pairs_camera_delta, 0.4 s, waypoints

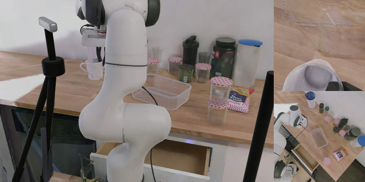R -167 -131 1303, -6 94 35, 100 5 3, 7. Camera 620, 0 -90 -43

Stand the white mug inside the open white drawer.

position x=+97 y=+70 z=-137 rotation rx=+0.1 ry=+9.0 rz=+2.2 grip=-7
